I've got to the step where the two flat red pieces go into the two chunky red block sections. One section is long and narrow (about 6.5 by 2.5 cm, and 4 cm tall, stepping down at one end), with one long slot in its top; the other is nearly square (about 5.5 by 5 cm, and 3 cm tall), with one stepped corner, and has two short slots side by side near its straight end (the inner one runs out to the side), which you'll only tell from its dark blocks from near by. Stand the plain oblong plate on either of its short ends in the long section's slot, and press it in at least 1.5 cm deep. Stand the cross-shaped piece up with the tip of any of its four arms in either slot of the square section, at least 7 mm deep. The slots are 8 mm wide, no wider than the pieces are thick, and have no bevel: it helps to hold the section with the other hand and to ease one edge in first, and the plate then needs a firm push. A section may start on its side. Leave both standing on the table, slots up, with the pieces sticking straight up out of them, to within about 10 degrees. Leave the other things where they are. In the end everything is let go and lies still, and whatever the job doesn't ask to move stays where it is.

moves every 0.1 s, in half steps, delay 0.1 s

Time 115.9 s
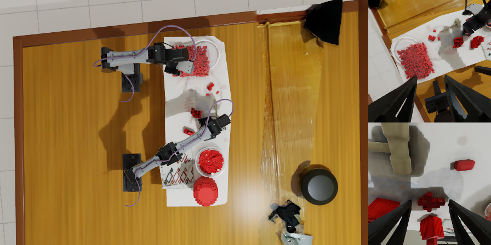C592 R514998237485599496525500403067 L485936311536593487471498404050

R500506500
R500506500
R500506500
R500506500
R500506500
R500506500
R500506500
R500506500
R500504498
R500504498
R500504498
R500504500
R498504500
R498504500
R498504500
R498504498
R498504498
R498504498
hold
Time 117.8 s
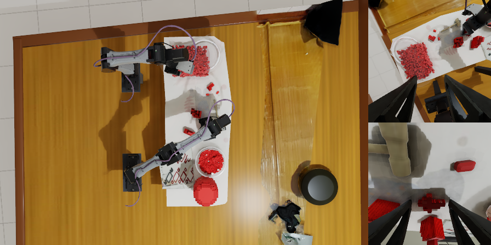C592 R514998237485599497524500403067 L485936311536593487471498404050

hold
R498502498498500502460
R498502498498500502460
R498502500498500502460
R498502498498500502460
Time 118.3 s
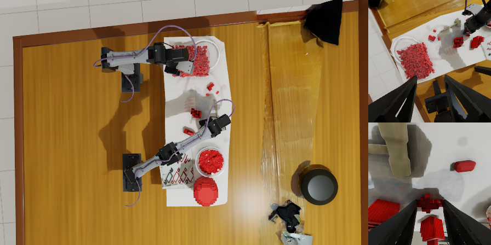C592 R514998237485599497523500403046 L485936311536593487471498404050

R498502498498500502460
R498502500498500502460
R498500500
R498502498
